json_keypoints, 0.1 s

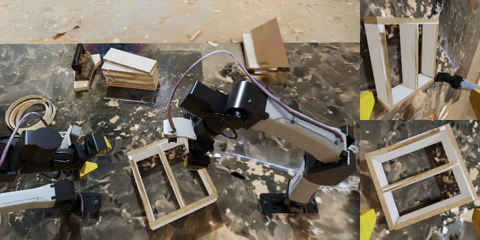R 101 -22 297, -3 46 -89, 100 6 0, 93. L 81 232 265, 34 -65 -68, 31 -60 73, 93. Camera -155 -11 859, 52 1 -85, 1 -100 -1
{"right": {"points": [104.7, -77.4, 403.3, 44.4, -25.7, 296.9, 157.6, -18.4, 296.8]}, "left": {"points": [39.7, 309.6, 347.1, 98.6, 197.7, 306.8, 63.0, 266.1, 223.9]}}

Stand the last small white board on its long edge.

{"done": true}
